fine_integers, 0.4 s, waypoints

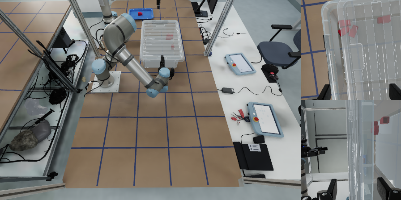R 517 -268 190, 1 100 0, 0 0 -100, 65. L 501 250 358, 6 2 -100, -11 -99 -3, 88. Camera 424 -1124 1007, -1 48 -87, 100 0 -1
51718,-26762,18963,-15693,142,-89,6523,50085,25036,35801,-31084,1794,-935,8780

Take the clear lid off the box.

51714,-26096,19048,-15695,114,-117,6497,50086,25036,35803,-31083,1794,-936,8780
